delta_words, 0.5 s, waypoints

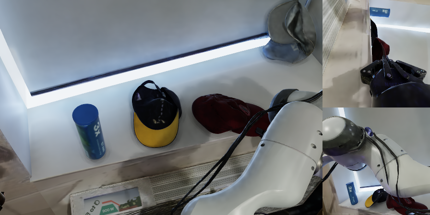R 346 926 660, -86 -13 49, 11 -99 -7, 4. Camera 970, 0 77 64, 100 -1 0

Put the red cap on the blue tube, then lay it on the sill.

R down 4 away 1 tipnear 1 open 40
